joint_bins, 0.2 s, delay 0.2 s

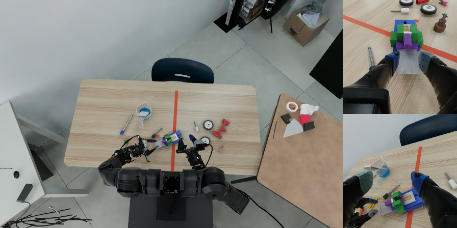R joints -23 39 -40 118 49 -24 22, 239 -67 227, 93 31 -19, 20 -87 -46, 53. L joints -16 -40 67 50 -15 -25 -51, 232 99 76, 40 -87 -30, -91 -42 0, 26. Camera -41 -6 1324, 35 1 -94, 2 -100 -1

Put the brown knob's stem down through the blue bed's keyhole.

124 127 122 116 118 121 129 149 128 128 128 128 128 128 128 73
